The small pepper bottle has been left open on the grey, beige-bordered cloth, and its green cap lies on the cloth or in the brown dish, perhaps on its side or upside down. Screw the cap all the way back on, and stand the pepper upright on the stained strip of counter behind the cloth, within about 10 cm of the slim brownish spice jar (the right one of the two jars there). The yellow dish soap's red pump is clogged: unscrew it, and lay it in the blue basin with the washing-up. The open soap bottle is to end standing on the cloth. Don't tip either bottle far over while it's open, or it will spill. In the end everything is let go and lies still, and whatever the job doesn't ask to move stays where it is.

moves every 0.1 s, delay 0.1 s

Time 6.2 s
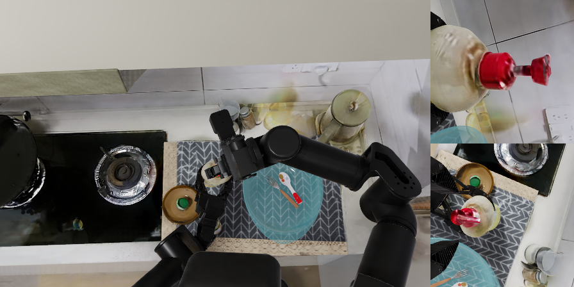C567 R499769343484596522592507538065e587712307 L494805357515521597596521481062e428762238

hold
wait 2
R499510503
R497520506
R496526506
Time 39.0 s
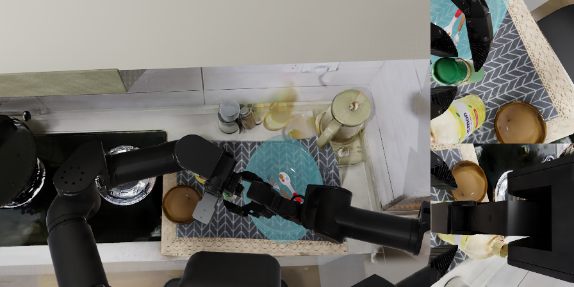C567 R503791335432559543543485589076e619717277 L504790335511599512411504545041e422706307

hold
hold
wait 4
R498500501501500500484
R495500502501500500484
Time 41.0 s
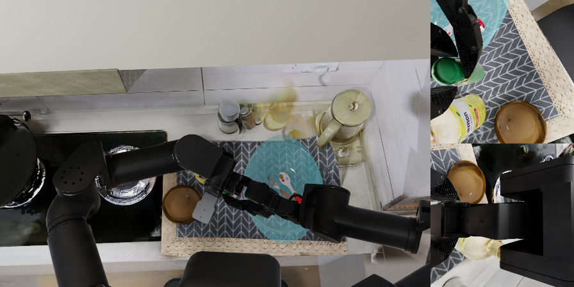C567 R502791335432559543543485589043e618717278 L504790335511599512411504545041e422706307

L501500500500500500510
hold
hold
hold
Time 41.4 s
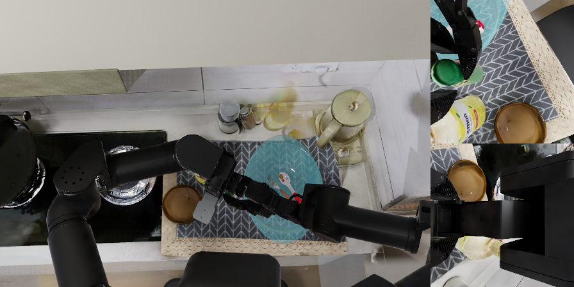C567 R502791335432559543543485589043e618717278 L504790334511599512411505545051e422705307

hold
L498486499
L496472497
L496464497
L495465497
R508500513500505501490 L483477498
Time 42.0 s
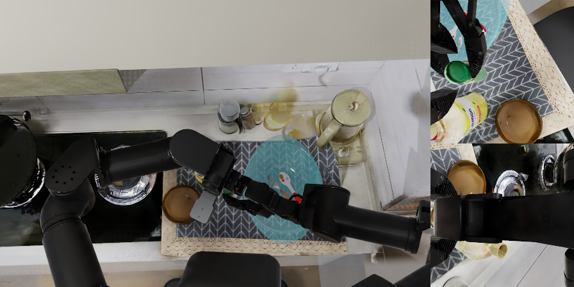C567 R502791335432559543543485589043e618717278 L503779333511599512411504545051e419701307

R517501526500511501490 L471489499
R522502530500513500490 L467495498
R521502528500513501490 L468496497
R522501529500514501490 L465498497
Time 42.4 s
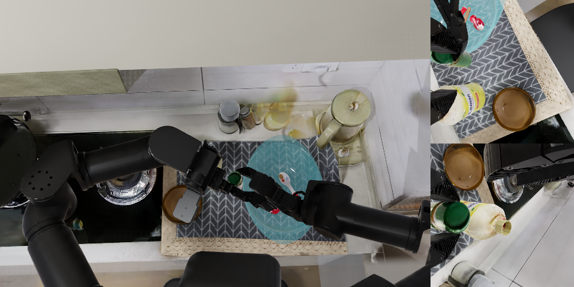C567 R508791344437558552555486582043e618718277 L492774332511599512411504545051e410698303

R522502529500513501490 L464499498e473503482
R521501530500513501490 L464499498e474503481
R520502530500513501490 L464500497
R519501529500513501490 L465499497
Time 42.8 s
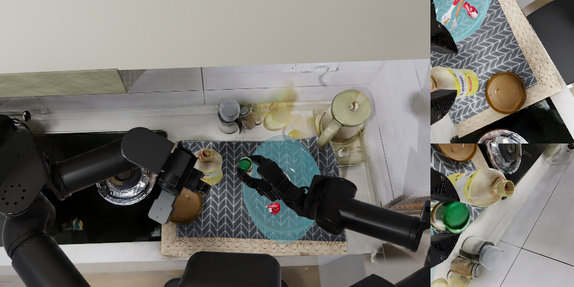C567 R516792356448557563570487570043e618719277 L477774331511599512411504545051e399698296

R519501531500514501490 L480499498
R518500533500514501490e492512502 L494500500
R516500530500512501490e491512502
R515501530500511501490
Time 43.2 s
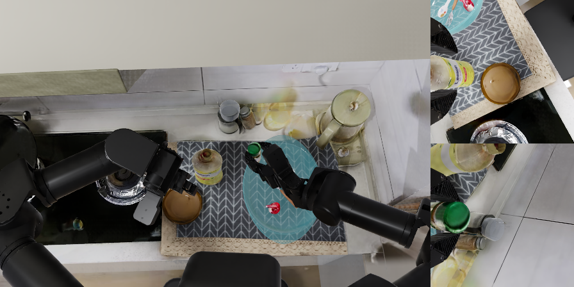C567 R524791368460556572582488555043e615721279 L471774331511599512411504545051e394697292

R516502533500510501490
R516501535500510501490
R511500524501507500490
R508499524501506500490
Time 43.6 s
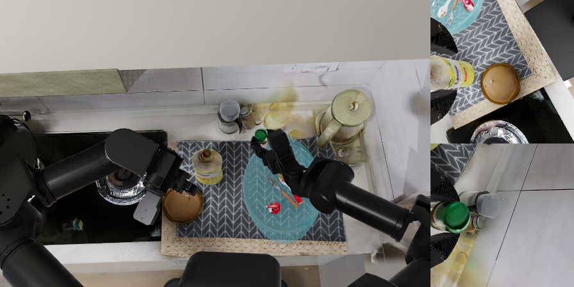C567 R529792380469556577589489544043e611724282 L471774331511599512411504545051e394697292

R511501530500508501490
R514499537500510501490
R509499524500506500490
R508500524500506500490
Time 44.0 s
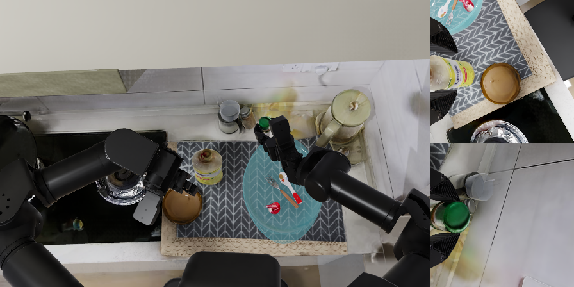C567 R533792391477556580593490534043e606726286 L471774331511599512411504545051e394697292

R511503531500509500490
R512502537501511501490e477511512
R508501523500507501490e485508506
R508513517499505500490
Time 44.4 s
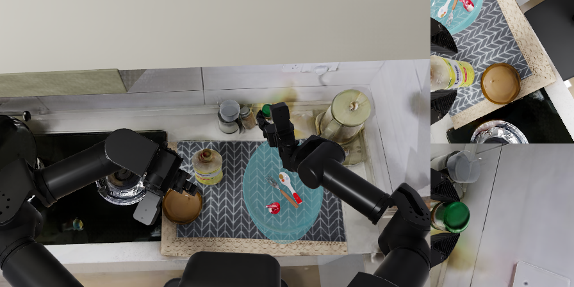C567 R536793403485555582597491524042e600729290 L471774331511599512411504545051e394697292

R509524520500505500490
R507525519500505500490
R505531510499503500490
R503535505
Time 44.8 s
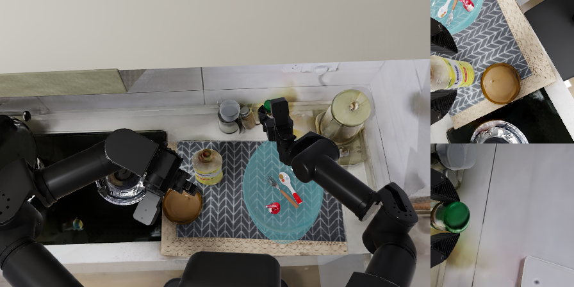C567 R538800410490555583598491518042e592733292 L471774331511599512411504545051e394697292

R503534501
R503531500
R502527501
R502525499
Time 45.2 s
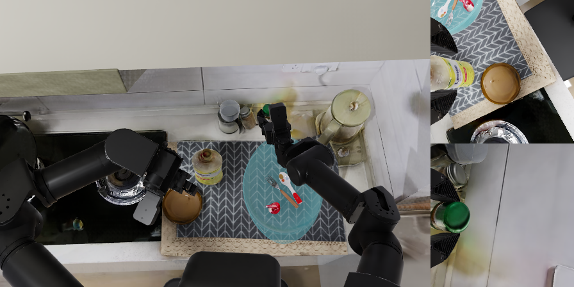C567 R539812411490555583598492518042e585737293 L471774331511599512411504545051e394697292

R502521499
R502515500
R502513500
R502510500
